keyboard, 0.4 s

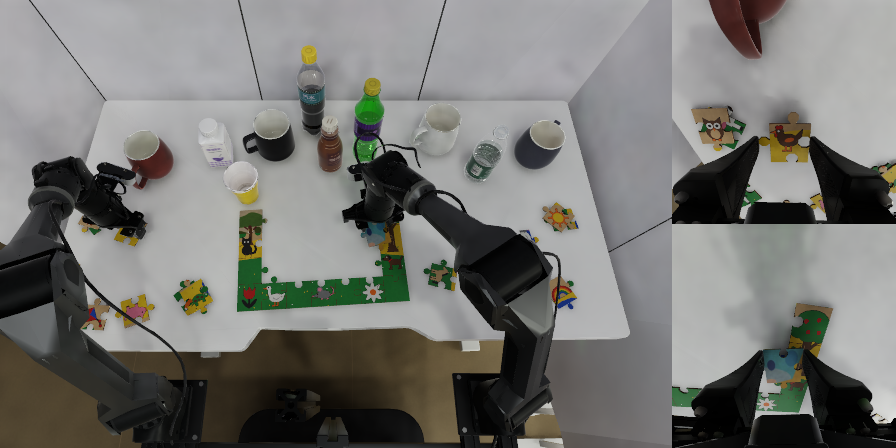R 88 811 352, 1 100 1, 98 -1 21, 48. L -444 813 340, 0 100 0, 95 0 -31, 63. Camera 850, 0 92 40, 100 0 0

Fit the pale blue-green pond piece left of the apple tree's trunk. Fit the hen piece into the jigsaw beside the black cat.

R> a8 f8 s2 e5 x6 L> x6
